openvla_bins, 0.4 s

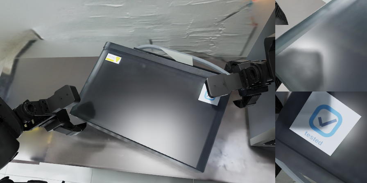R 288 -14 683, 4 15 99, -23 -96 16, 83. L -190 68 738, 38 4 93, 43 88 -21, 86. Camera 883, -18 -34 -92

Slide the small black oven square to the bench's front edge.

124 134 128 127 131 144 221 138 135 126 122 135 145 222
